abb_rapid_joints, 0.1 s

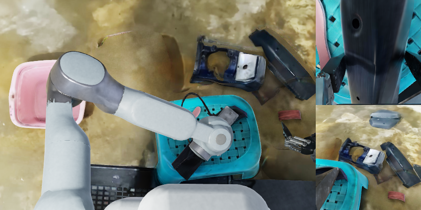R joints -126 63 70 136 33 -26 -23, 306 -331 389, 79 21 -58, 28 -96 3, 101. L joints -11 -84 85 -104 -141 19 -66, 259 -96 209, 8 -6 -99, -63 -78 0, 73. Camera 107 52 1444, 21 0 -98, 2 -100 0
T_ROB_R: MoveAbsJ [-126.5,63.4,69.9,136.2,33.5,-25.6,-22.7], vmax, fine, tool0;
T_ROB_R: g_MoveTo 101.4;
T_ROB_L: MoveAbsJ [-10.7,-84.0,85.1,-103.9,-141.2,19.3,-66.4], vmax, fine, tool0;
T_ROB_L: g_MoveTo 72.9;

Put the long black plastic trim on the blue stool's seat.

T_ROB_L: MoveAbsJ [-10.8,-83.8,85.0,-104.0,-141.2,19.5,-66.4], vmax, fine, tool0;
T_ROB_L: g_MoveTo 39.1;
